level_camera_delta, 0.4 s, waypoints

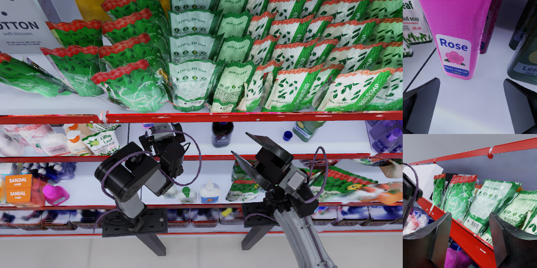R 102 785 328, -67 -73 13, 59 -42 69, 52. L -144 1093 521, -34 10 93, 94 -6 35, 86. Camera 1178, 0 91 42, 100 0 0

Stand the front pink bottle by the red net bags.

R500500500500500500499 L482510507495495504501
